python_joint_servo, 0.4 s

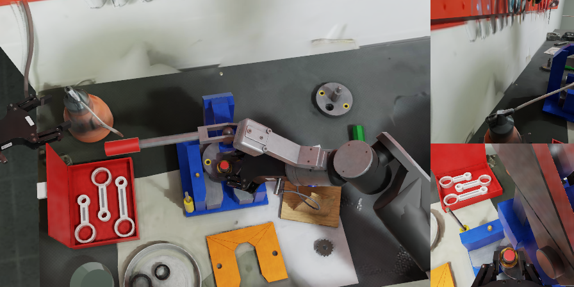R joints 23 40 -31 -106 19 45 44, 442 -44 84, 32 70 -64, 91 -41 0, 28. L joints -61 55 78 -55 -67 -11 -58, 580 255 122, 46 -82 -33, -88 -48 -1, 59. Camera 170 21 918, 36 -6 -93, -15 -99 0
right.servo_j([0.401, 0.694, -0.534, -1.849, 0.338, 0.778, 0.773])
right.gripper.move(0.028)
left.servo_j([-1.062, 0.953, 1.370, -0.953, -1.164, -0.192, -1.012])
left.gripper.move(0.059)

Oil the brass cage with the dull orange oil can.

right.servo_j([0.398, 0.693, -0.534, -1.849, 0.338, 0.776, 0.771])
right.gripper.move(0.040)
left.servo_j([-1.100, 0.963, 1.375, -0.971, -1.123, -0.161, -1.023])
left.gripper.move(0.021)
